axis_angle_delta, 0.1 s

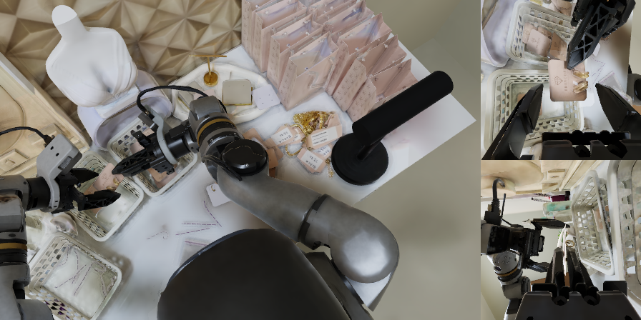R 341 76 120, 16 96 -21, -12 -19 -97, 5. L 334 113 119, -4 -67 -74, -91 -28 30, 67. Camera 49 6 743, 29 -18 -94, -54 -84 0

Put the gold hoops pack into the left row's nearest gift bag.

right position: 1.4 -2.2 0.0; rotation: 0.16 0.20 -0.97 6.8; gripper: 0.0
left position: 0.0 0.4 0.3; rotation: 0.92 -0.25 -0.31 0.3; gripper: 6.8
